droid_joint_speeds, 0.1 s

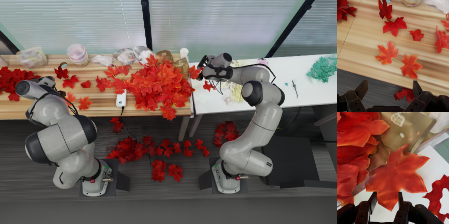R joints -24 47 32 -102 -5 156 -58, 711 -298 52, 22 35 -91, 85 -53 0, 44. L joints 69 -25 -41 -153 -42 149 46, 420 658 248, 37 10 -92, 26 -97 0, 87. Camera -175 -14 1323, 41 -3 -91, -2 -100 2

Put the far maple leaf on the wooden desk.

[-0.11, -0.35, 0.23, -0.43, 0.13, 0.06, 0.02, 0.68, 0.00, 0.00, 0.00, 0.00, 0.00, 0.00, 0.00, 0.00]
